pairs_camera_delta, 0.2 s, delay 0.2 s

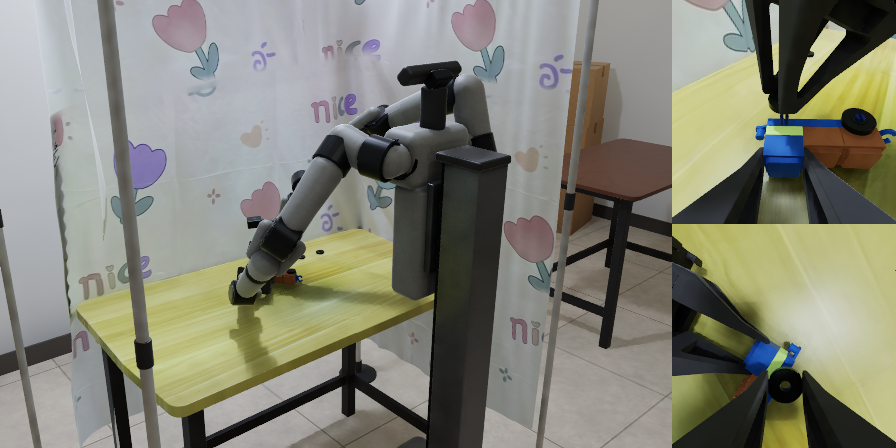R -187 102 1989, -37 89 25, -17 -33 93, 25. L -200 151 1968, 32 -7 94, 94 12 -31, 29. Camera 848, 0 -94 -34

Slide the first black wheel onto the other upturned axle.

R: position x=-1 y=+7 z=-1 rotation rx=-0.3 ry=-0.4 rz=+0.2 grip=-25 | L: position x=+0 y=+0 z=+0 rotation rx=+0.1 ry=+0.0 rz=+0.1 grip=-29
